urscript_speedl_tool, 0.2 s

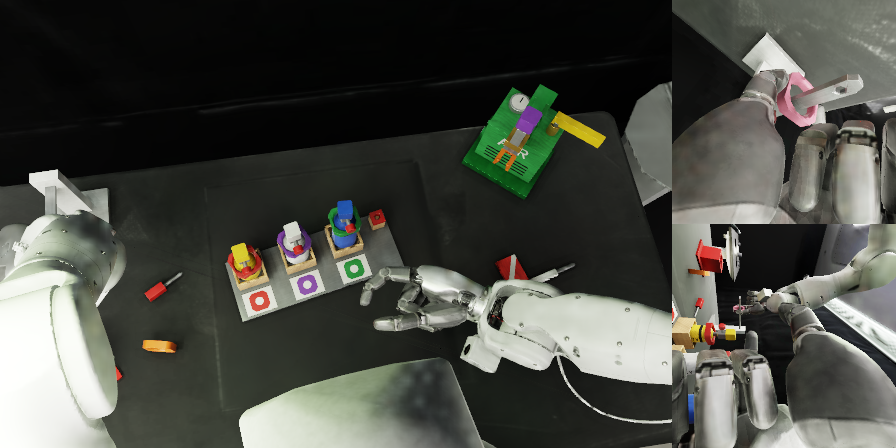R 55 855 165, -91 -1 -42, 35 -58 -74, 38, tips -54 -71 200, -51 -117 200, -27 -76 100, -7 -79 93, 14 -82 84. L -433 906 272, -4 98 17, -98 0 -19, 43, tips -50 70 197, -49 124 198, -26 77 98, -6 78 94, 16 80 88. Camera 1028, 0 94 33, 100 0 0

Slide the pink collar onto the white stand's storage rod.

speedl(in_tool([0.000, 0.000, 0.000, 0.00, 0.00, 0.00]), a=5) # right
rq_move(147) # right
set_thumb([0.000, 0.000, 0.000]) # right
set_index([0.000, 0.000, 0.000]) # right
set_middle([0.000, 0.000, 0.000]) # right
set_ring([0.000, 0.000, 0.000]) # right
set_little([0.000, 0.000, 0.000]) # right
speedl(in_tool([-0.002, 0.000, 0.014, -0.03, 0.00, 0.00]), a=5) # left
rq_move(255) # left
set_thumb([0.000, 0.000, 0.000]) # left
set_index([0.000, 0.000, 0.000]) # left
set_middle([0.000, 0.000, 0.000]) # left
set_ring([0.000, 0.000, 0.000]) # left
set_little([0.000, 0.000, 0.000]) # left
